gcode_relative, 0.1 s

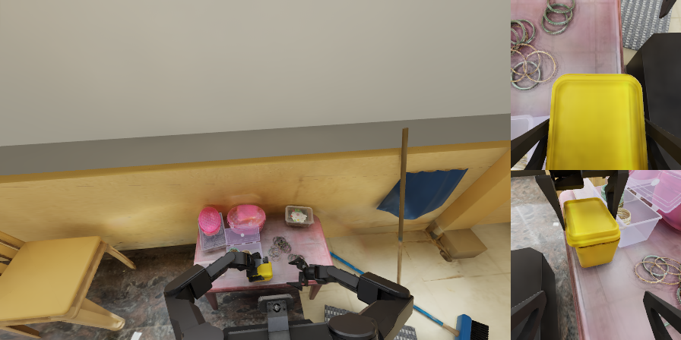R 350 -131 90, 25 87 -43, 96 -28 0, 99. L 381 14 83, -2 -59 -81, -100 2 1, 89. Camera -49 53 1280, 70 -4 -71, -7 -100 -2

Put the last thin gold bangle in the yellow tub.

T1 G91 G1 X0.0 Y0.0 Z0.0 A0.0 B0.0 C0.0 S100.0
T2 G91 G1 X1.2 Y0.3 Z-0.7 A0.0 B0.0 C0.0 S47.7
